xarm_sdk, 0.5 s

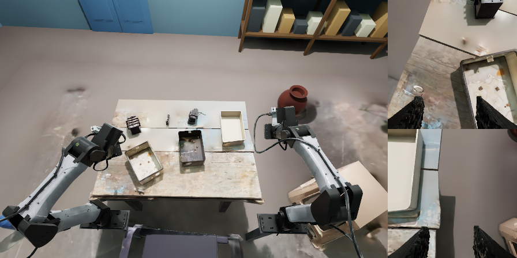R 371 -348 197, 59 1 -81, 5 -100 2, 39. L 241 351 231, 51 21 -84, 34 -94 -3, 46. Camera -144 -11 990, 54 2 -84, 2 -100 0
right.set_servo_cartesian([370.5, -348.5, 196.5, 178.7, -35.8, 3.5])
right.set_gripper_position(349)
left.set_servo_cartesian([240.6, 350.6, 230.7, -177.8, -33.3, 18.9])
left.set_gripper_position(412)

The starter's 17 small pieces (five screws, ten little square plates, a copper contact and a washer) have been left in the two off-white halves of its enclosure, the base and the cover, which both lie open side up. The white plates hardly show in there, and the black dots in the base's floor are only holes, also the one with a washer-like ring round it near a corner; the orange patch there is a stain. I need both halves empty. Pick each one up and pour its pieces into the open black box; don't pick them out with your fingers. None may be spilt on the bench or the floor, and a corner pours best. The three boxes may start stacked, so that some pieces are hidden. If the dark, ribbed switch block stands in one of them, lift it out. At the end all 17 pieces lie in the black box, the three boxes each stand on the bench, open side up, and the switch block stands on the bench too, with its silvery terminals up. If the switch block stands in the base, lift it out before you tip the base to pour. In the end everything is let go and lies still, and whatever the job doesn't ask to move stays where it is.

right.set_servo_cartesian([324.9, -383.0, 256.4, 180.4, -33.6, 4.1])
right.set_gripper_position(359)
left.set_servo_cartesian([230.7, 335.6, 213.9, -179.3, -38.4, 26.7])
left.set_gripper_position(405)
